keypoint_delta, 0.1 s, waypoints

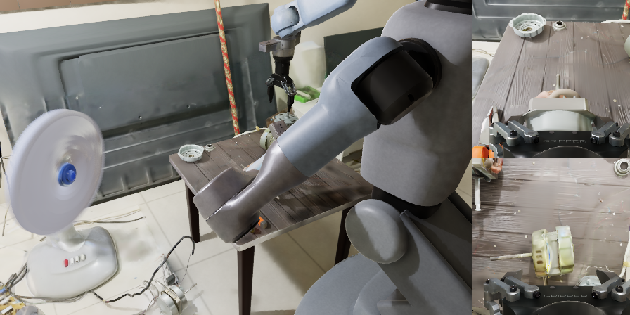R 154 606 1310, -1 100 -7, -54 5 84, 102. L 61 722 1052, -38 73 57, 84 1 54, 95. Camera 1196, 0 53 85, 100 0 0

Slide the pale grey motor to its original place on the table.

R507486503507498497501501504 L442488604463493482533497525
